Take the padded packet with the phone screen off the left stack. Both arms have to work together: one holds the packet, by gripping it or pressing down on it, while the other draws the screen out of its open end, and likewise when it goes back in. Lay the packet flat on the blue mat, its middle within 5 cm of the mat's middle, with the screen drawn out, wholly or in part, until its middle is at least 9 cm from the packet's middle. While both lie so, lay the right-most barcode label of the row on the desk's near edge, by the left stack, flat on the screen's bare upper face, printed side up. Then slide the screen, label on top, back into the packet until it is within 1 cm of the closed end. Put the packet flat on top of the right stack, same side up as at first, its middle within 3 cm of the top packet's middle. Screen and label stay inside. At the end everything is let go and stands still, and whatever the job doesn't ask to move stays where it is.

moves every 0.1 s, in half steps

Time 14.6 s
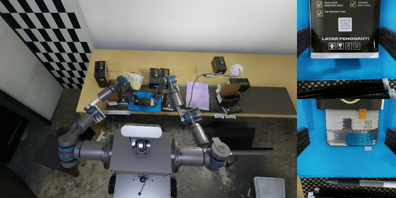C562 R518827411483599500509501600092e568754344 L476830415527596497491500400084e402750359

R492506507500500500494
R497510503500500500494
R498514501500500500494
R498514501
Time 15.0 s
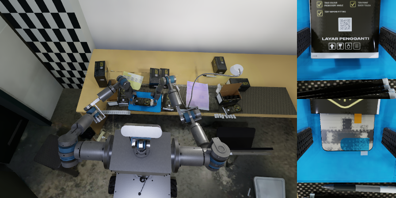C562 R517829413483599501509501600086e567753344 L476830415527596497491500400084e402750359

R500508500
hold
R500500500500500500478
R500500500500500500478
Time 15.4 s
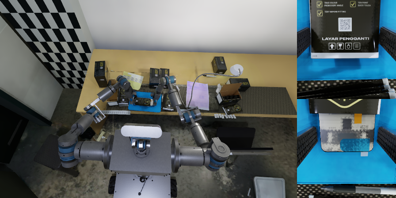C562 R517829413483599501509501600077e567753344 L476830415527596497491500400084e402750359

R500500500500500500487
R500500500500500500493
R500500500500500500493
R500500500500500500493
R506496498
R512492498
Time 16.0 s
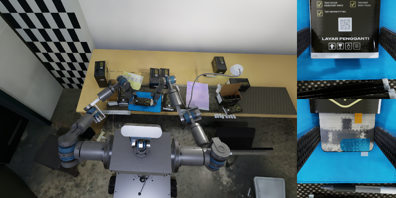C562 R518829413483599501508500600071e568753344 L476830415527596497491500400084e402750359

R516496499
R518498498
R516498499
R514500498
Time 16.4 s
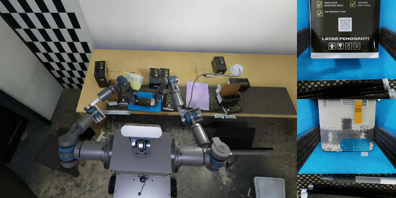C562 R521828412483599501508500600071e570755344 L476830415527596497491500400084e402750359

R512500498
R512500498
R510500499
R510500499
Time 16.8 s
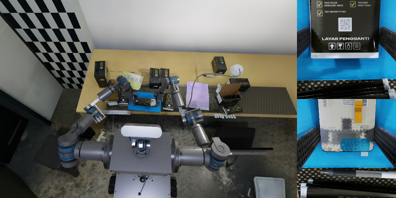C562 R524829412483599501508500600071e571756343 L476830415527596497491500400084e402750359

R510500499
R508500500e494504494
R506498500e492504494
R506500498
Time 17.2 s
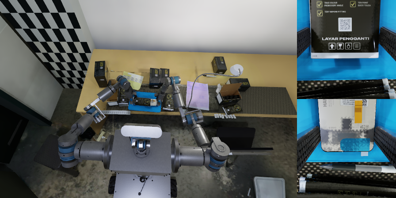C562 R526828412483599501508500600071e571757343 L476830415527596497491500400084e402750359

R506500500
hold
R504500499
R504498499
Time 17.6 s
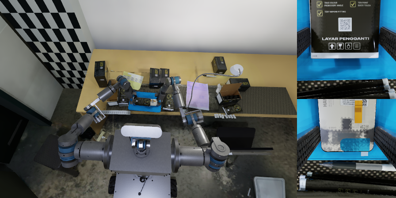C562 R526828412483599501508500600071e572758342 L476830415527596497491500400084e402750359

R504500499
R504500499
R504500501
R504500501
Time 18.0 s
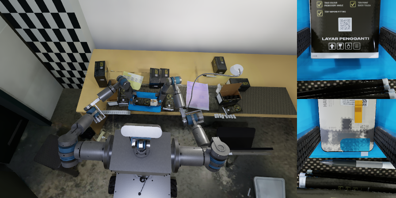C562 R527828412483599501508500600071e572758342 L476830415527596497491500400084e402750359

R504498501
R504498499
R504500499
R504500499
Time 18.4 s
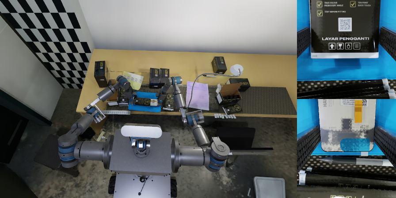C562 R528828412483599501508500600071e573758342 L476829415527596497491500400084e402750359

R504500501
hold
hold
hold
hold
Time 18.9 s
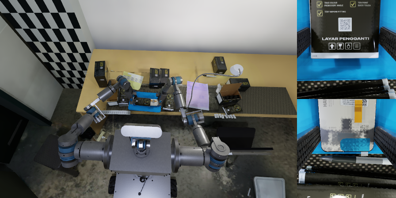C562 R529828412483599501508500600071e573758342 L476829415527596497491500400084e402750359

R500502500500500500514 L500500500500500500514
R500506500 L500498500500500500510
R500504500500500500510 L499488498500500500508
R499504498 L499476498
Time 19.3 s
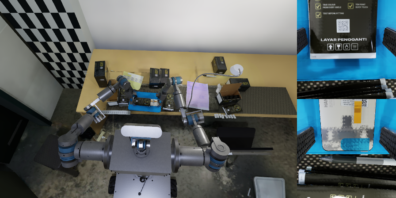C562 R529829412483599501508500600082e573758342 L477829415527596497490500400092e402750359

L499472498
L500472500
R500502500 L500478500
L499484490505496503495
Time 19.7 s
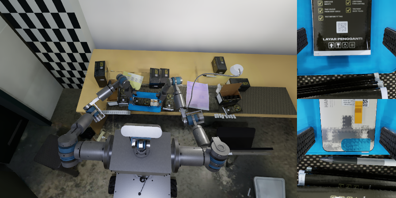C562 R529829411483599501508501600082e573759342 L477823414527596498491501400092e401749360

L498486480512492505495
L497490476514492506500
L497494482510496505500
L494498481508496506491
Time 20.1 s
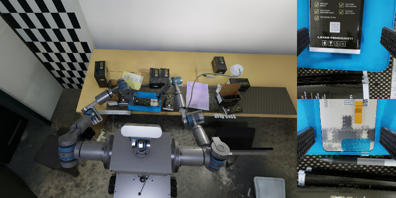C562 R529829411483599501508501600082e573759342 L476820410523597508497509400086e397754357

L493500477511490507491e501538477
L496500474513492507494e508546470
L495500472513492507500
L497500484508496504500
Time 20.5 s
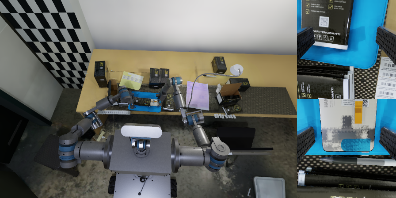C562 R529829411483599501508501600082e573759342 L475820405517597518502517402078e398761352

L497500484509496503492
L495500476513492507492e519542467
L495502472513492507495e530548461
Re491500497 L497502471513490507500
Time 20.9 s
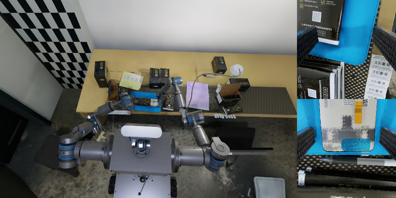C562 R529829412483599501508500600082e573759342 L473820400512596527508527404071e401768346

Re490500495 L499500484508496504500
L499498484508496504492e524530469
L495498478512492505492e534542456
L499500471512490505495
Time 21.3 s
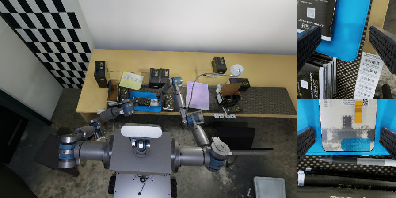C562 R529829411483599501508500600082e572759341 L473820396507593535511534407063e405774340

L497500471513490507500
L499500484508496504500e527526464
L497500484508496504492e532532456
L497498476512490505492
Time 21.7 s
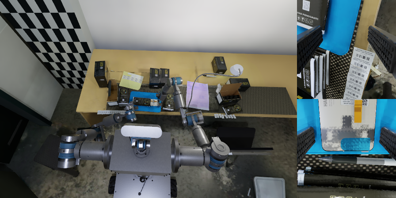C562 R529829412483599501508500600082e572759341 L472820392501591542515542410058e410779332

L497498471513490507495
L496500474513492507500e535530445
L497500484508496504500e535530443
L498502482507494502492
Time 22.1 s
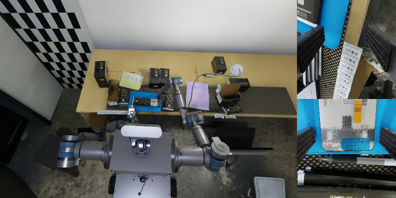C562 R529829412483599501508500600082e572759341 L471820387495587549518549415053e416785322

L495500483510492505492
L495504478510492505495e542526420
L497502482509492503500e538522421
L497502482508492504500
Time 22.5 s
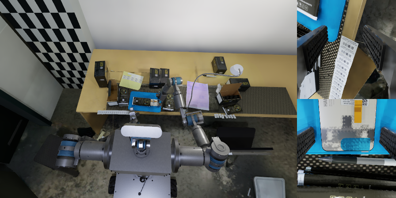C562 R529829412483599501508500600082e572759341 L470820384489583555520556420047e423789309

L498500488505496503500
L496504493505498503500
L491508497
L491508497503496501500
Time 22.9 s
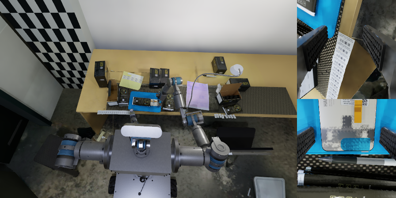C562 R529829412483599501508500600082e572759341 L469820382486581557521559422047e425790302

L493506498
L495506497503498501500
L496504499505498503500e504504474
L496504499e507504475
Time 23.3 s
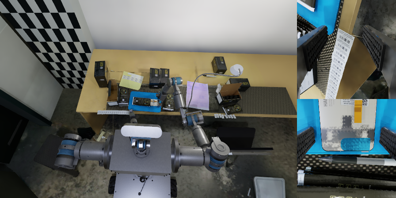C562 R529829412483599501508500600083e572759341 L468822382484579560521562424047e425791298

L496504499500498500495
L496504499500498500495
L496502501
L496504501
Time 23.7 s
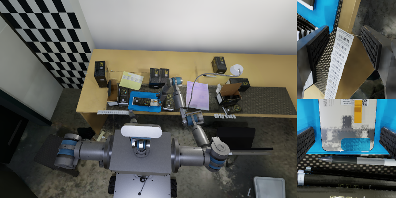C562 R529829412483599501508500600083e572759341 L467822382483579560522562424042e425791296

L496504501503500501500e504502480
L496502501e507502475
L497504499
L497504499502498499500
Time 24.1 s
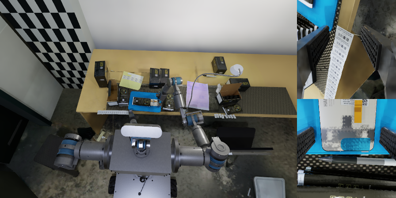C562 R529829412483599501508500600083e572759341 L466823382483578561522563425042e425792293

L496502501
L496502501
L496504501
L496504501501498502500e506500486
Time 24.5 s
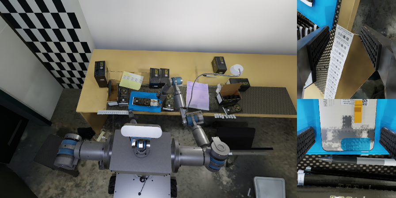C562 R529829412483599501508500600083e572759341 L466824382482577561522563426042e424792293

Le509500482
hold
hold
hold
hold
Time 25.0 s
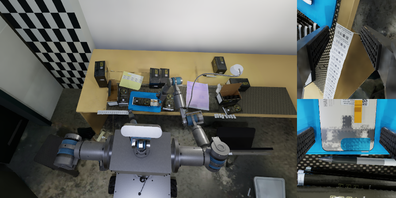C562 R529829412483599501508500600083e572759341 L465824382481577561522564426042e425792291

L498512501502500499485
L496522501502500499485
L493520504500500500486
L495516510500500500494
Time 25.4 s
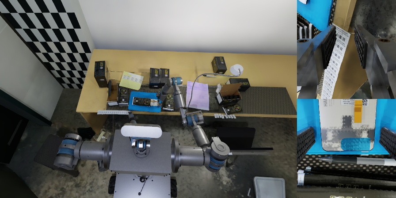C562 R529829412483599501508500600083e572759341 L465827382482577562522564427025e424793290

L498508507500500500484
L500502500500500500488
L500500500500500500495
hold
